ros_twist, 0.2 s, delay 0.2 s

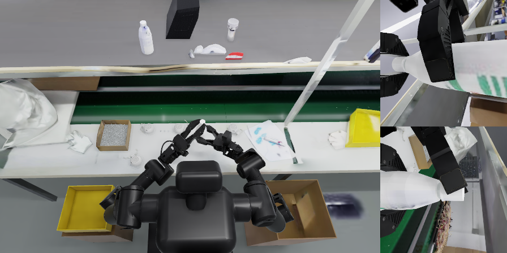R 458 -47 202, 61 77 -21, 78 -62 -1, 60. L 443 -55 306, 55 -72 42, 80 60 -1, 27. Camera -160 42 1263, 52 -3 -85, -3 -100 2

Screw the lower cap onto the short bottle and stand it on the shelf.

right_twist: {linear: {x: -0.011, y: 0.005, z: 0.000}, angular: {x: 0.00, y: -0.02, z: 0.66}}
right_gripper: {position: 0.019}
left_twist: {linear: {x: 0.000, y: 0.002, z: -0.001}, angular: {x: -0.01, y: -0.03, z: -0.57}}
left_gripper: {position: 0.000}
